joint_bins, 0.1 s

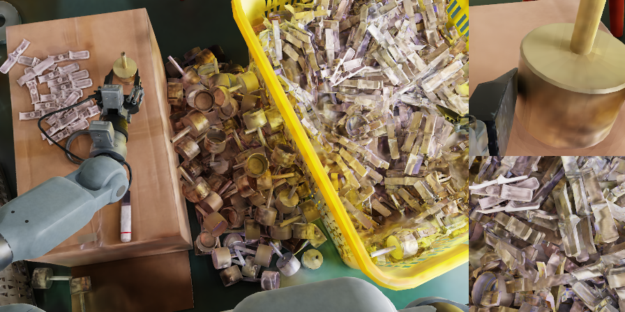R joints -133 28 104 114 63 -34 -34, 421 -448 192, 75 32 -57, 40 -92 2, 101. L joints -19 -34 93 -98 -88 -25 -31, 657 224 47, 94 -20 -29, -21 -98 1, 57. Camera 108 60 1105, 27 -5 -96, -18 -98 0

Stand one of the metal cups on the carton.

128 128 128 128 128 128 128 255 130 127 128 130 128 126 128 41
